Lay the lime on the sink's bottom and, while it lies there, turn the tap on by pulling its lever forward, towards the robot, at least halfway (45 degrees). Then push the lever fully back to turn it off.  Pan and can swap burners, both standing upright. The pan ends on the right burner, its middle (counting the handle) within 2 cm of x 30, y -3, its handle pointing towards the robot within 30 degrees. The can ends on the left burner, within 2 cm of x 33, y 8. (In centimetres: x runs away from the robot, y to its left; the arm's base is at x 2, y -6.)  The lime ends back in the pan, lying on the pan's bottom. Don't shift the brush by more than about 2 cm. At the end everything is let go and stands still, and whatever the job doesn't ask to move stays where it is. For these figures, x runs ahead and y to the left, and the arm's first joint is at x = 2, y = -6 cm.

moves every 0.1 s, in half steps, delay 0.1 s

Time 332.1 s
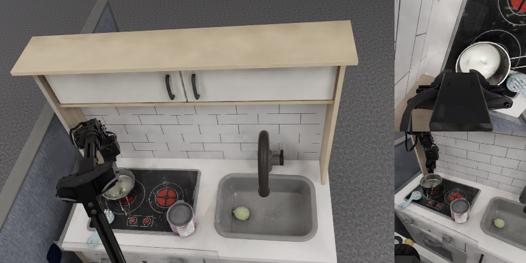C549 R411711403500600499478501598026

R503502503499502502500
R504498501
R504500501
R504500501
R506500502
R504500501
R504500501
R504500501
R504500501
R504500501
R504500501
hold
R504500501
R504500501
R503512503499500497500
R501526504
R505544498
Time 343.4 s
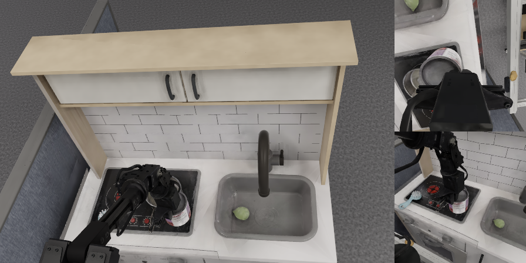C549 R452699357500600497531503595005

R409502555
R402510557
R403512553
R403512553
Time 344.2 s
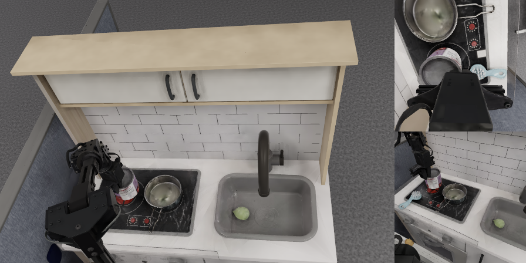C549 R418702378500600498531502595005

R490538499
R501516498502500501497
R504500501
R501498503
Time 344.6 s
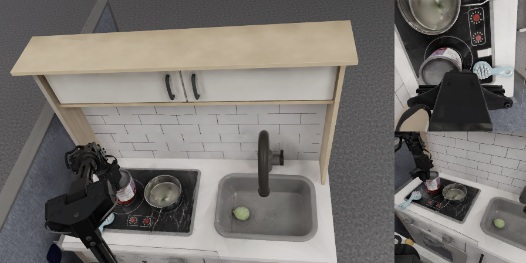C549 R416706380499600499530502595005

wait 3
R496510499
R494522498
R496528499
R499532497496500499497
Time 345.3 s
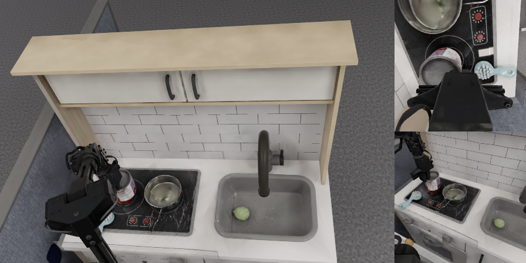C549 R416708380499600500530501595005

R497524497
R497516497
R500504500502500501524
R503496503502500501524
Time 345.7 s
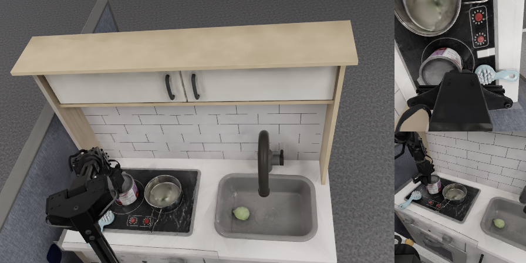C549 R416711380499600498530502595008

R504498501502500501516
hold
hold
hold
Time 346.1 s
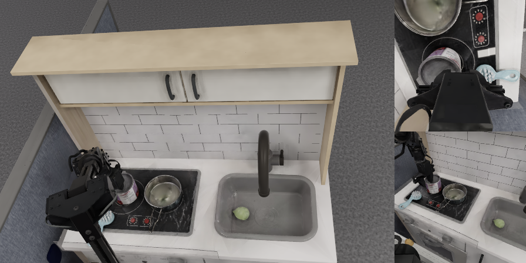C549 R416711380499600498530502595027

R497478503
R494454506
R523454500
R555458494502498501500
R592484492500496500512
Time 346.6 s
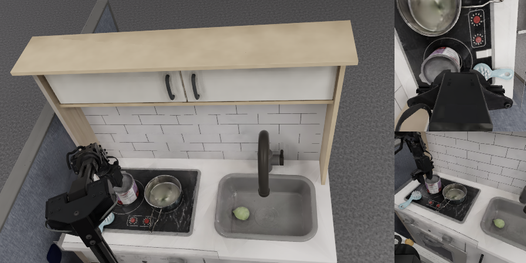C549 R418706380500600498528502596027

R616504496498496499512
R626520491498498499515
R629524489502498501509
R630530486500498500509
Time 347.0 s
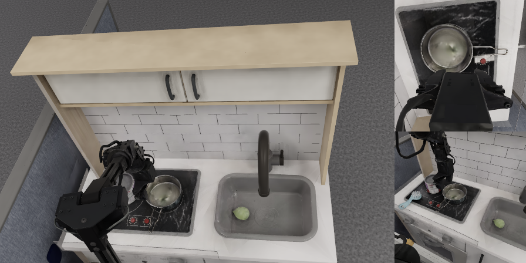C549 R440707379500600497521503598044

R632532486500498500506
R632526493500498500500
R635522496497500501500
R635522496497498501500
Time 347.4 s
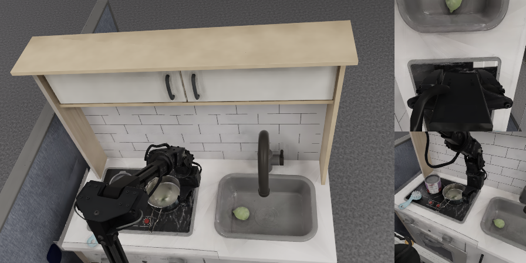C549 R466712376500600497516503599051

R634524493500498500500
R606538488500500500500
R582546490500500500500
R544542496
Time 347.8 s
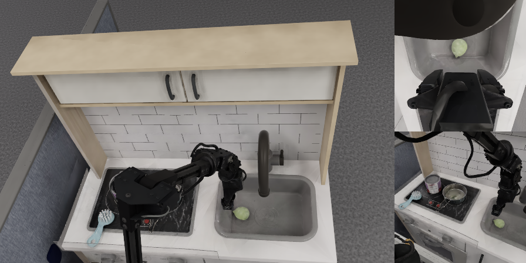C549 R489718375500600497513503599051

R518534498
R505514498
R501500498
hold
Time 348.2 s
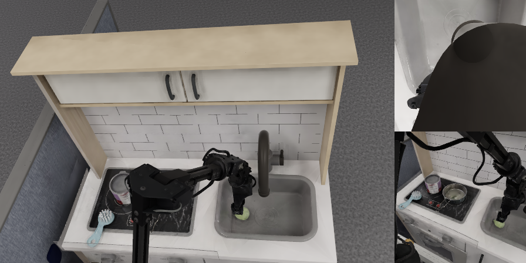C549 R492723374500600497513503599051

R504498501
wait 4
R501514503
R499530502
R496552501
R489570501
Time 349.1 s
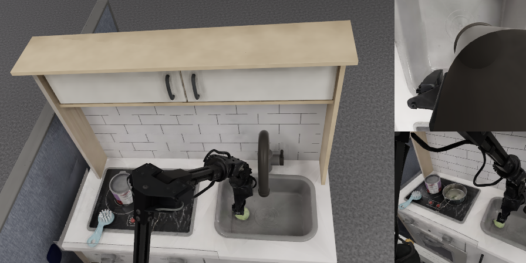C549 R493726375501600499513501599051

R491568501
R495558502
R496536505
R494522504
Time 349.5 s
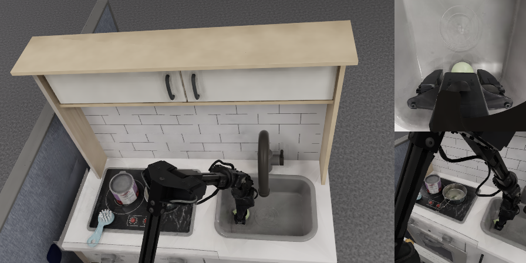C549 R493738375500600498513502599051

R497508501498500499460
R503502497500500500460
R501500496500502500463
R500500500500502500469
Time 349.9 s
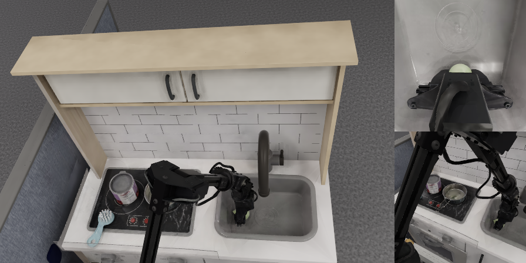C549 R493739374499600497513504599032

R499500502500500500469
R499502502500500500469
R497482503
R492462506
R492438504
R499414502
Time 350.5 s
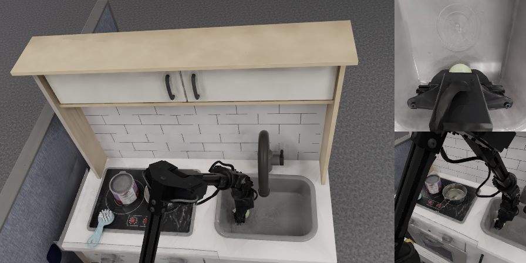C549 R493736374499600496513504599032

R483412505
R464418507
R432432514
R400448518
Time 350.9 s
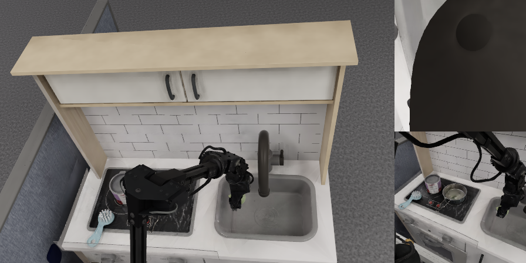C549 R490719375501600498514502599032

R381458520
R375462520
R375468518
R375470518
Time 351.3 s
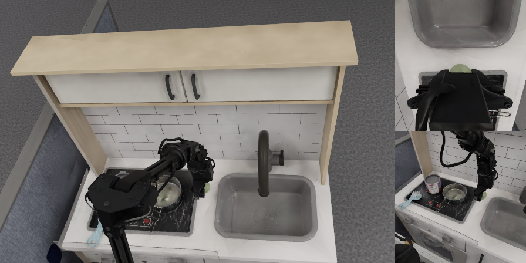C549 R468711380501600498515502599032

R390488517
R403506517
R434514513
R458516511
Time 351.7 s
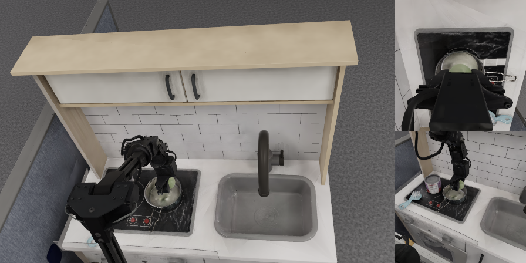C549 R448709383501600498513502599032

R485512501
R501502498
hold
hold
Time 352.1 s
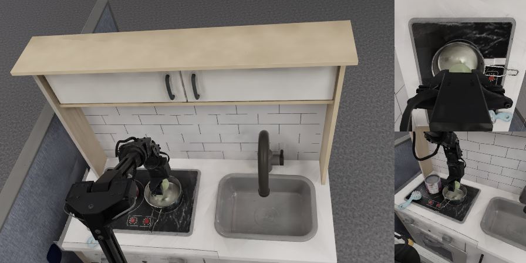C549 R445710383501600496513504599032

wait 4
R494522498
R489542494
R494558492
R495570490
R496550492
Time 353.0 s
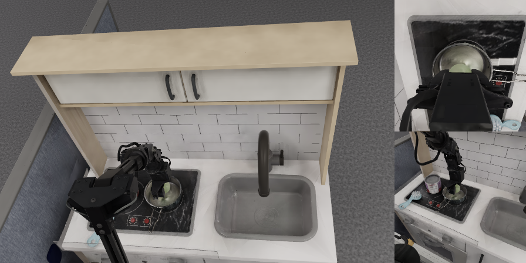C549 R445717384501600500513500599032

R496530492
R501510498500500500514
R504498499500502500511
R503498499500502500508
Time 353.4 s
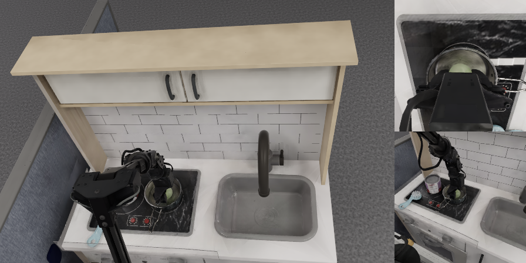C549 R445722384501600499513501599038

hold
hold
R501502496
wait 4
R496476505
R494450513
R505426504
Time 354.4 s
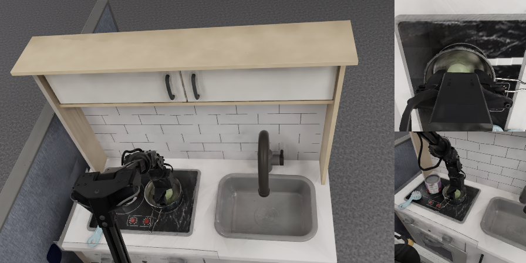C549 R445721383501600496513503599042

R515404501
R523406470504500499507
R536418445502500501507
R533438452502502501507
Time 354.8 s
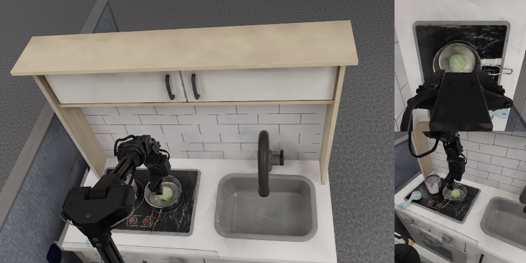C549 R447704380501600498513502599046

R526462462
R513482481
R506494496500498500500
hold
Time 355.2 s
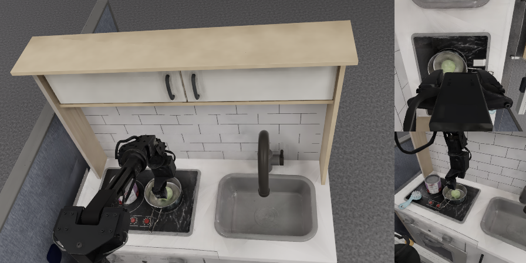C549 R451697374501600499514501599051

hold
hold
hold
hold
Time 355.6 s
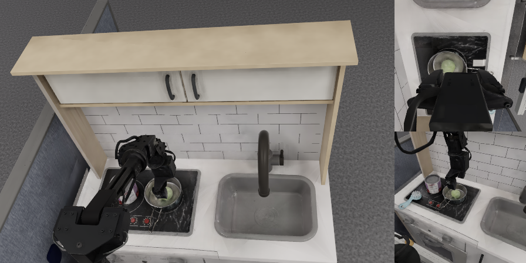C549 R451697374501600499513501599051

hold
hold
hold
hold
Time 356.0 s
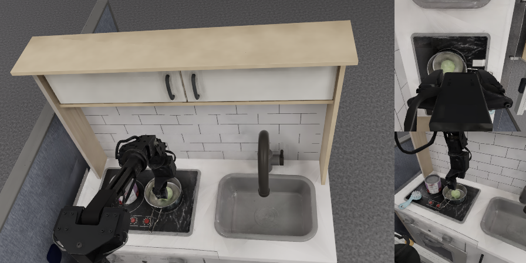C549 R451697374501600499513501599051

hold
hold
hold
hold
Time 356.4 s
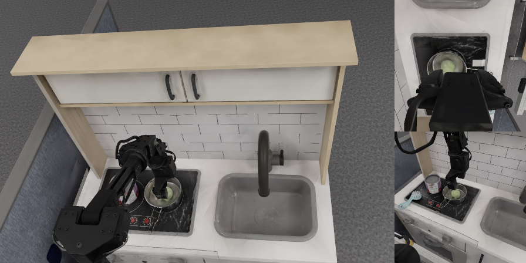C549 R451697374501600499513501599051

hold
hold
hold
hold
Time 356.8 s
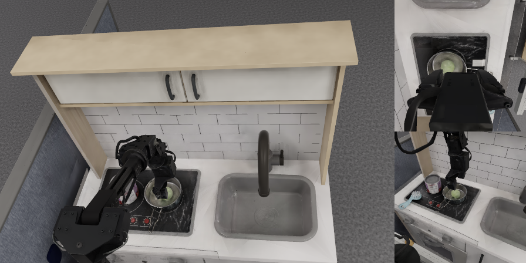C549 R451697374501600499513501599051

done
